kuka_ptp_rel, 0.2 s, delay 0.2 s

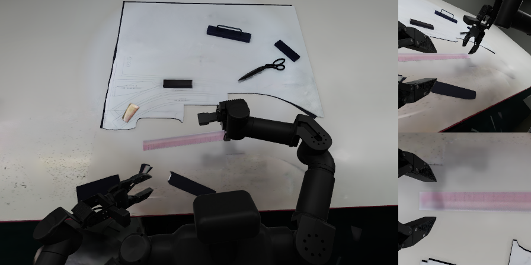R joints -88 -27 94 -98 -10 66 73, 490 -75 61, 0 0 -100, 99 10 0, 74. L joints 102 45 79 -142 11 -33 -30, 230 244 194, 46 -70 -54, -75 2 -66, 55. Camera 52 52 1141, 37 -1 -93, -4 -100 -1

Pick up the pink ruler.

L: PTP_REL {A1 -9.29, A2 1.70, A3 -6.92, A4 2.02, A5 -0.25, A6 -1.82, A7 -3.84}
L: GRIP(54.1)
